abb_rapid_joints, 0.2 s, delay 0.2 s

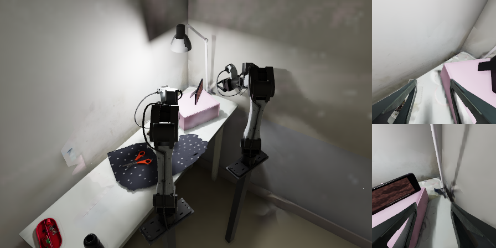R joints -42 98 56 7 -44 -19, 405 -435 160, 90 13 -41, 9 -99 -11, 63. L joints -40 110 69 16 -17 -13, 453 -80 160, 85 -33 -41, -32 -94 8, 63. Camera -451 491 982, 58 -46 -67, -62 -79 0
T_ROB_R: MoveAbsJ [-41.6,97.6,56.1,6.7,-44.0,-18.8], vmax, fine, tool0;
T_ROB_R: g_MoveTo 63.5;
T_ROB_L: MoveAbsJ [-39.7,110.1,68.8,15.7,-16.8,-13.0], vmax, fine, tool0;
T_ROB_L: g_MoveTo 62.9;

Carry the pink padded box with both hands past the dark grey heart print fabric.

Stop;
